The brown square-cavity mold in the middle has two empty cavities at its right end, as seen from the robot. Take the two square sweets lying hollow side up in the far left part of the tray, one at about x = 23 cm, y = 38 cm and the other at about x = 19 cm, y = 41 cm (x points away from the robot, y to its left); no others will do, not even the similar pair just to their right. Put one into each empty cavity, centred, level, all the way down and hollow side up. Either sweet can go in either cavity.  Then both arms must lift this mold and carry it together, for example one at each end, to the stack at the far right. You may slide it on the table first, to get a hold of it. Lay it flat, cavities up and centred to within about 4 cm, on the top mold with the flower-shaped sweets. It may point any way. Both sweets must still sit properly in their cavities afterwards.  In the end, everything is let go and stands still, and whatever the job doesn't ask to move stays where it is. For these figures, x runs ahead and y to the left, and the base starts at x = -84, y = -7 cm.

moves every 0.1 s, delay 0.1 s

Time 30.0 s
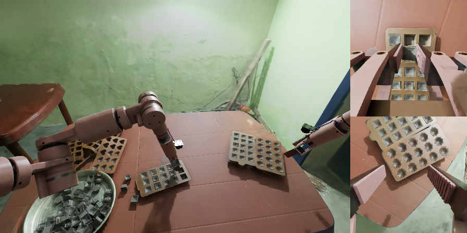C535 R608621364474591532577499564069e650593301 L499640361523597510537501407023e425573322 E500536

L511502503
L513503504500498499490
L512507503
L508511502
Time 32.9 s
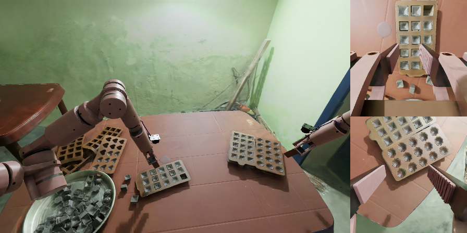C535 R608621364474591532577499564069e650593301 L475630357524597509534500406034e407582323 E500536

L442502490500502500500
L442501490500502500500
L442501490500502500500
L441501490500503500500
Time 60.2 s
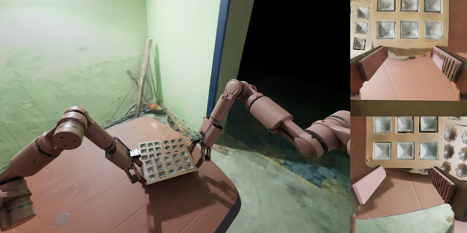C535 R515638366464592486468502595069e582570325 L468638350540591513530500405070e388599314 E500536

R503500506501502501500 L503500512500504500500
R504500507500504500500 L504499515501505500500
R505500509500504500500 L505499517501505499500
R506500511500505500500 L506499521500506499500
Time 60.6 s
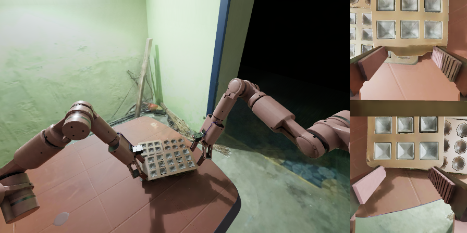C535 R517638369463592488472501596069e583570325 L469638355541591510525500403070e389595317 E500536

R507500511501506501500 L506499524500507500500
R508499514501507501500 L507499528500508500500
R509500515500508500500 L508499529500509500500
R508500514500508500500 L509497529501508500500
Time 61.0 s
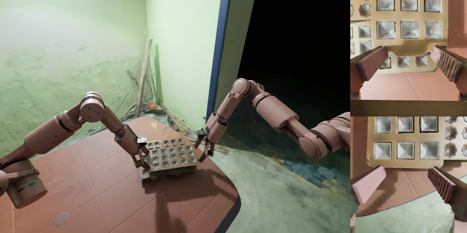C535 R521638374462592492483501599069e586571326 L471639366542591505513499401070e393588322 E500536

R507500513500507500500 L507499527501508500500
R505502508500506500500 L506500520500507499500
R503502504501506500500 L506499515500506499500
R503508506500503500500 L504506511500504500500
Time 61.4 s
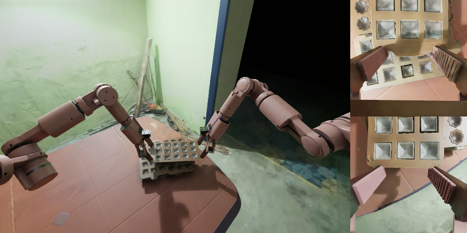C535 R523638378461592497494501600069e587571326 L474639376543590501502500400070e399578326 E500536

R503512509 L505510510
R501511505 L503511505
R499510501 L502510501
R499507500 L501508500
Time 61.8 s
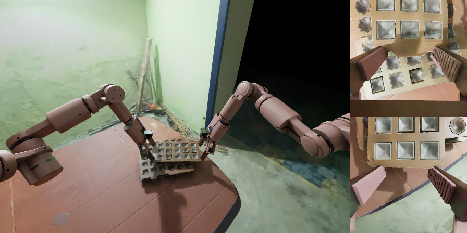C535 R525643381461592497496501600069e587571326 L475643379543590500500500400070e403575327 E500536

R499505500 L501505500
R499503500 L501503500
hold
hold
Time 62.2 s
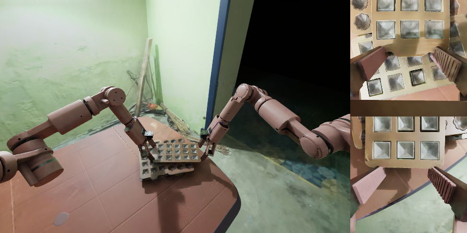C535 R525644381461592497496501600069e587572326 L475644379543590500500499400070e404576327 E500536

hold
R502499500 L497499500
R506499500 L495497500
R510496501 L491494500
R514493501 L487492500
R511485501 L489486500
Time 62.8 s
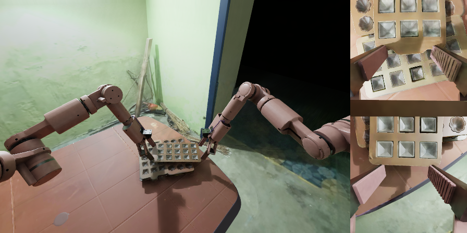C535 R526642381460592498495500600069e589573326 L473641379544590500499500400070e402575327 E500536

R508479501 L492479500
R505477501 L494477500
R503475501 L496476501
R503479501 L497480501
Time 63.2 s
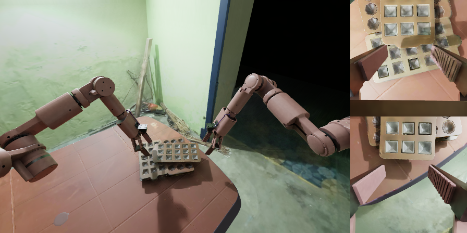C535 R530634381461592497495501600069e592571327 L470634379543590499499500400070e398573328 E500536

R502484501 L498484501
R501489501 L498489501
R501492501 L499493500e503501499
R501496501 L500497500e503504499
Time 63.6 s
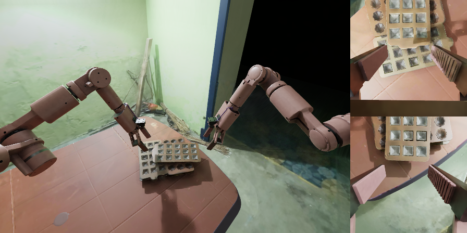C535 R531627381461592497495501600069e592568328 L468627379543590500499500400070e398570329 E500536

hold
hold
hold
hold
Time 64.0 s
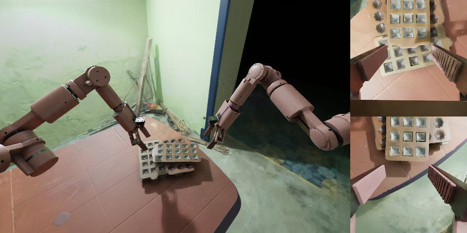C535 R531626381460592498495500600069e592567328 L468627379543590500499500400070e399571329 E500536

hold
hold
hold
hold
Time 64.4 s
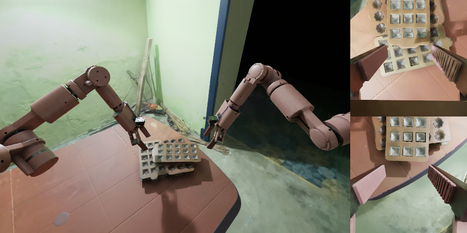C535 R531626381460592498495500600069e592567328 L468627379543590500499500400070e399571329 E500536

hold
hold
hold
hold
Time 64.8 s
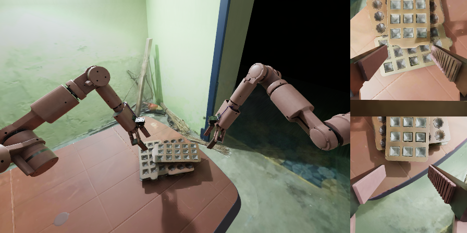C535 R531626381460592498495500600069e592567328 L468627379543590500499500400070e399571329 E500536

hold
hold
hold
hold
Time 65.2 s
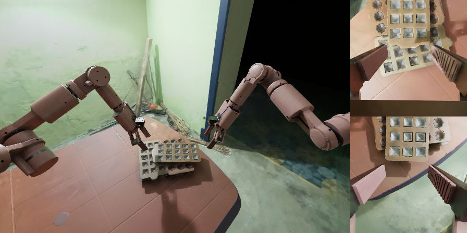C535 R531626381460592498495500600069e592567328 L468627379543590500499500400070e399571329 E500536

done
